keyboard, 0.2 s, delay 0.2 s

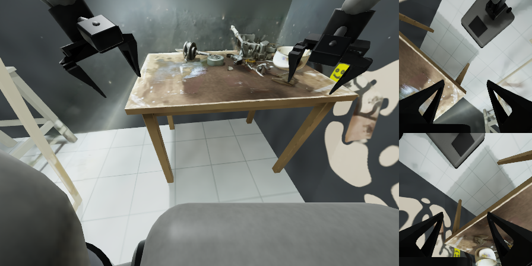R 271 161 328, 0 100 1, -76 -1 65, 89. L -182 146 309, 26 97 0, -67 18 -72, 89. Base. Camera 338, 0 71 70, 100 1 0

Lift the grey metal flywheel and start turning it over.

R> x1 B 9 0 0.2
